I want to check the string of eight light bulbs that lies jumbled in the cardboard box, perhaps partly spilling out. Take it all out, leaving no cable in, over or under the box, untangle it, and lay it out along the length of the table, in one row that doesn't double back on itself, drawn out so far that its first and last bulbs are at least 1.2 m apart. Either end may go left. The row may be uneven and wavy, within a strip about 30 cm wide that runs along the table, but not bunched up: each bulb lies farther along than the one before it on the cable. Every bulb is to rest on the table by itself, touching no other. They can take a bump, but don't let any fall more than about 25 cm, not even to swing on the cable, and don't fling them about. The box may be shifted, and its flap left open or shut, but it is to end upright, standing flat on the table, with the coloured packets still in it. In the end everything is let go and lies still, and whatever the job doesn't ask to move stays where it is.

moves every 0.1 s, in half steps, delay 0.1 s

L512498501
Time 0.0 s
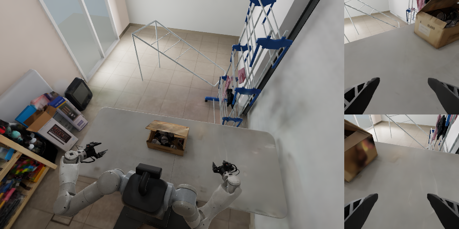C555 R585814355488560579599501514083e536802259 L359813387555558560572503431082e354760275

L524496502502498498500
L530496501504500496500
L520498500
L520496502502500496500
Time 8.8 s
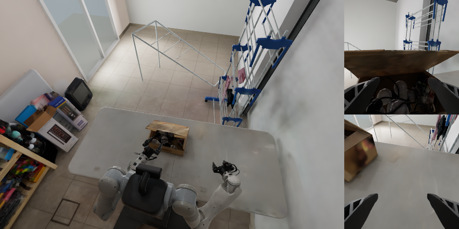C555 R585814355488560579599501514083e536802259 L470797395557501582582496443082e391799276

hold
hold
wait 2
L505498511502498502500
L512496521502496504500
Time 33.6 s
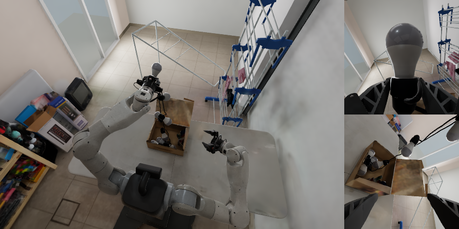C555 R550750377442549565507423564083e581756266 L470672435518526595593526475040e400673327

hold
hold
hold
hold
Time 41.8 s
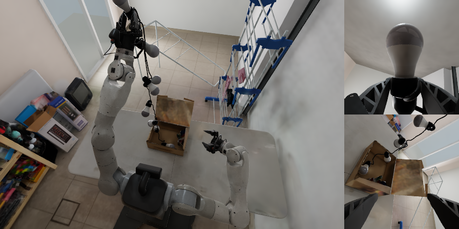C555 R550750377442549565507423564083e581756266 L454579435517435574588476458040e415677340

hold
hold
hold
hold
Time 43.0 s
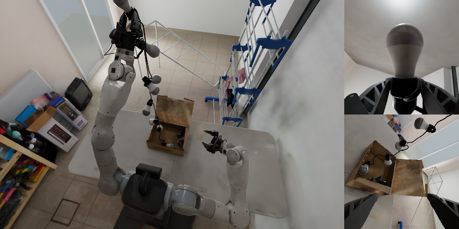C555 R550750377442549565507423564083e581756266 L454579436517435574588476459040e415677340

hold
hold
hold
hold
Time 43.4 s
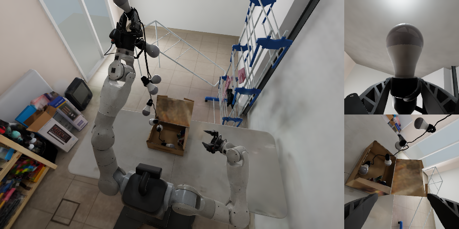C555 R550750377442549565507423564083e581756266 L454579436517435574588476459040e415677340

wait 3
R502502500e498504500
R506506503497502506500e498510502
R509516507495504512500e495516506
R513524513492506517500e495522508
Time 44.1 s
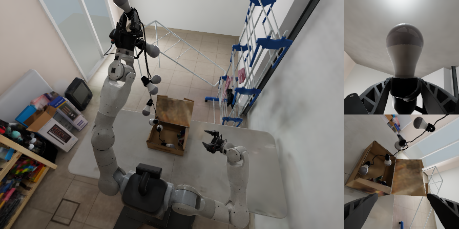C555 R551751377442548565509424564083e581757266 L454579436517435574588476459040e415677340

R512532517490508521500e493526511
R512540521487510525500e492532517
R508548525483508528500e490536523
R499556530481508532500e489540531
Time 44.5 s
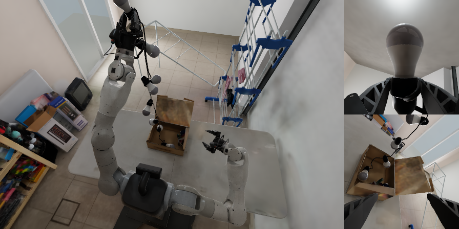C555 R553760382438544565527435570083e579764270 L454579436517435574588476459040e415677340

R488564537479506534500e486542537
R476570542474504536500e485540547
R459574544472500535500e483540555
R441578544471496533500e480538560
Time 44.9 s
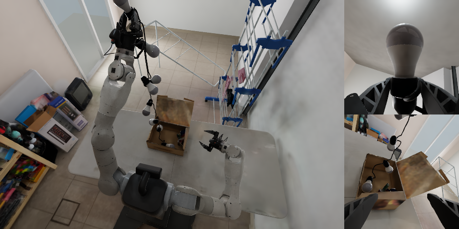C555 R549774390429538560544457579083e576772279 L454579436517435574588476459040e415677340

R425578547467492531500e477532568
R409576545465490527500e474526576
R395574544464486523500e472520580
R384570539462482518500e469512585
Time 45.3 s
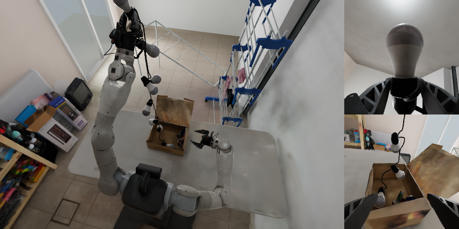C555 R531791399418536545544489589083e570777294 L454579436517435574588476459040e415677340

R378566532463480510500e467504589
R377562524463480504500e465494589
R382558516462480496500e463484587
R391556509465480488500e461476589
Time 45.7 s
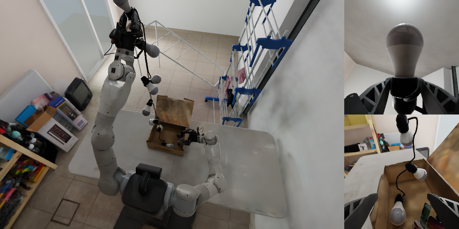C555 R509803404412541525533514593083e564777309 L454579436517435574588476459040e415677340

R403550504468480483500e460468584
R420550500468482477500e458460580
R438546500473484471500e458454576
R458540502477486468500e457450568
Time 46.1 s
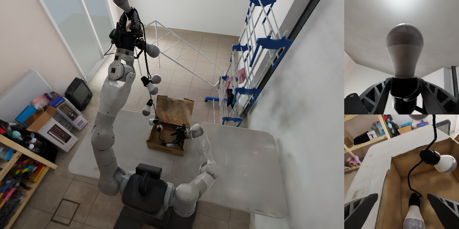C555 R488815404419558500524534591083e555770328 L454579436517435574588476459040e415677340

R478534504481490466500e458448560
R493528509486494462500e461448550
R509522513488496463500e461448544
R517514516491498465500e464450539
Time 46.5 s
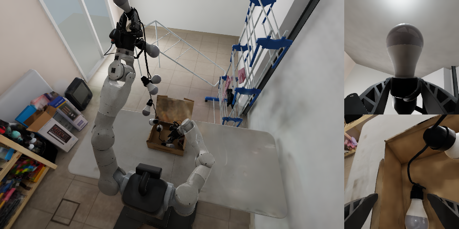C555 R485822405436576487529539588083e547760339 L454579436517435574588476459040e415677340

R526508521495502465500e469454531
R528500521497502468500e472458523
R528496521499502474500e476464520
R524494518500502480500e483470514
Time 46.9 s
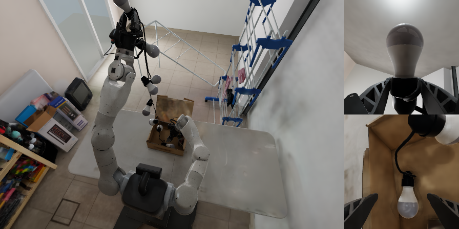C555 R491823409454588486538534586083e541752344 L454579436517435574588476459040e415677340

R521494514502504484500e489478509
R511494509501502490500e496486504
R504496502e496494502
hold
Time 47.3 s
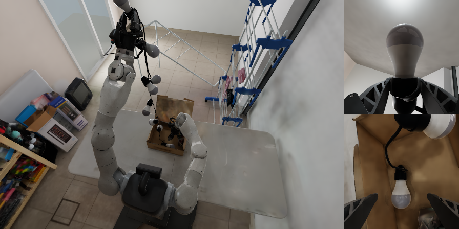C555 R494822411460591487542531585083e538749346 L454579436517435574588476459040e415677340

hold
hold
hold
R494510497500500500469
R490522495500500500469
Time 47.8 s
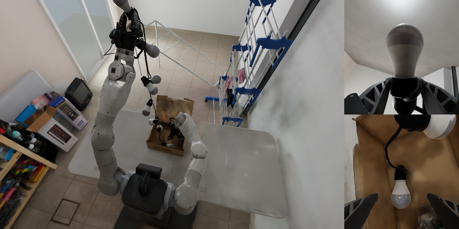C555 R494822411461591487542531585077e538749346 L454579436517435574588476459040e415677340

R487530493500500500482
R485530492
R485528492
R485528492
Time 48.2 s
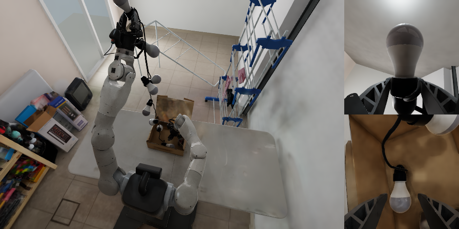C555 R492828410461591487543530585052e538751346 L454579436517435574588476459040e415677340

R484528494
R488518495e490500503
R488518495e492498503
R494524497
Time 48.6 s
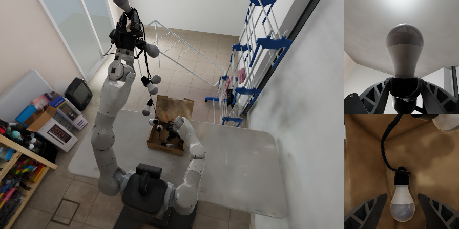C555 R490832409461591487543530585052e536753346 L454579436517435574588476459040e415677340

R488528495
R489530493
R488530495
R486530495
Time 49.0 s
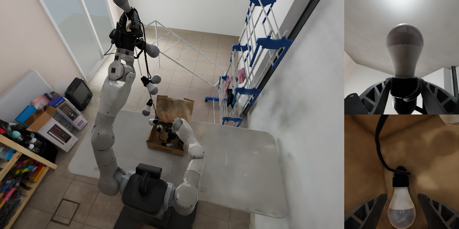C555 R488837408461591487542530586052e535755346 L454579436517435574588476459040e415677340

R488528495
R490520495
R490518495
R490520495
